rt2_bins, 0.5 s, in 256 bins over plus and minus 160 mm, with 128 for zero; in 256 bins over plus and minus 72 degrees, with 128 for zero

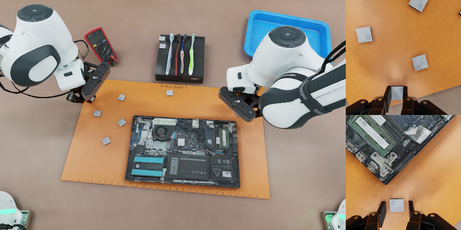R 345 -221 17, 1 0 -100, 73 69 0, 40. L 385 308 27, -2 1 -100, -92 39 2, 22. Camera -8 8 709, 43 1 -90, 2 -100 0

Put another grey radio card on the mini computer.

0 128 128 128 128 128 128 140 172 72 159 128 128 138 255
